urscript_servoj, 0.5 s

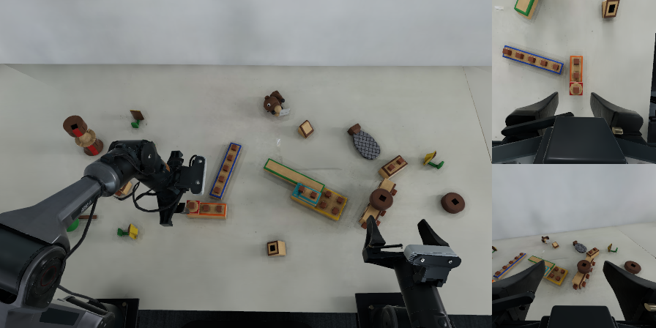R joints -4 2 1 14 20 -6, 180 -292 178, 96 1 -29, -3 -99 -13, 99. L joints -21 95 -53 -20 49 86, 259 144 94, -1 -25 -97, -100 5 0, 55. Camera 2 2 849, 42 1 -91, 1 -100 0
servoj([-0.0690, 0.0339, 0.0151, 0.2492, 0.3409, -0.1104]) # right
rq_move(0) # right
servoj([-0.3600, 1.6647, -0.9300, -0.3417, 0.8613, 1.5032]) # left
rq_move(114) # left

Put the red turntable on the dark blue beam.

servoj([-0.3680, 1.6718, -0.9200, -0.3449, 0.8542, 1.5074]) # left
